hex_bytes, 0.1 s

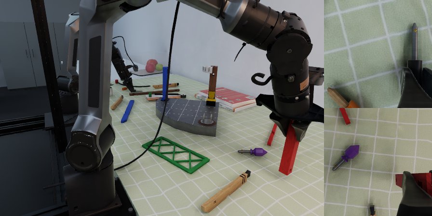R 283 206 415, 40 87 28, 57 1 -82, 20. L -169 320 1186, 41 91 7, 20 -2 -98, 13. Camera 337, 0 34 94, 100 0 0

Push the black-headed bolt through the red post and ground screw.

85E75A80E8328037A3FFF8297FC7958077F97FDFFF
